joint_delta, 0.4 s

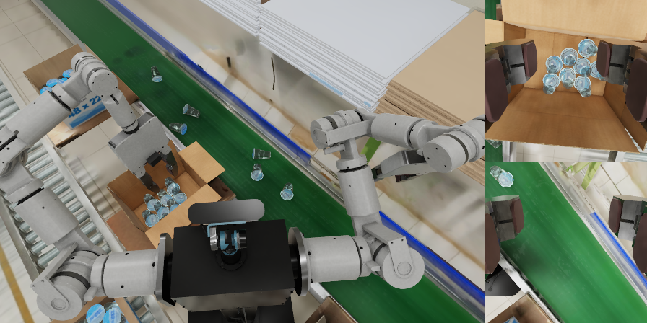R joints -145 -102 99 104 10 147 -158, 260 -511 439, 30 -1 -95, -3 -100 0, 101. L joints -50 63 19 -81 42 -101 -98, 348 238 378, -5 -10 -99, -69 72 -4, 77. Camera -196 -26 1313, 54 -2 -84, -7 -100 -2

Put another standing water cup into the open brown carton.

L551605566591443588368501
